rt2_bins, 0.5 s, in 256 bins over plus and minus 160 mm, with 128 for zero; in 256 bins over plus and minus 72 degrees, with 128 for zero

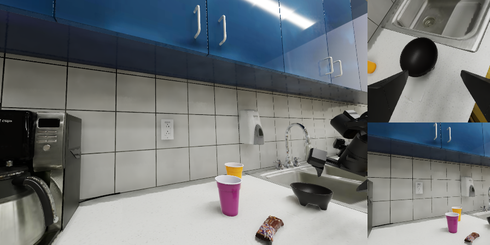R 309 -226 117, 54 -38 -75, -81 -48 -33, 86. Camera 51 407 286, 93 -35 8, -35 -94 -2

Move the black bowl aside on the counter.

0 128 121 121 130 128 124 0
